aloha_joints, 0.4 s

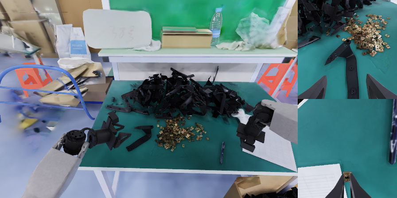R joints -63 -65 78 93 18 25 77, 572 -384 44, -1 0 -100, 59 81 0, 8. L joints 5 34 -8 -111 16 35 42, 583 163 125, 56 -71 -41, -80 -60 -6, 54. Torso joints -415. Base. Camera 155 61 634, 79 0 -61, 0 -100 0
[0.085, 0.590, -0.145, -1.935, 0.276, 0.606, 0.740, 0.60, -1.096, -1.136, 1.357, 1.620, 0.313, 0.444, 1.339, 0.09, -0.415, 0.000, 0.000, 0.000]

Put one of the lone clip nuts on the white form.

[0.085, 0.590, -0.145, -1.935, 0.276, 0.606, 0.740, 0.61, -1.087, -1.178, 1.357, 1.493, 0.372, 0.589, 1.257, 0.06, -0.415, 0.000, 0.000, -0.001]
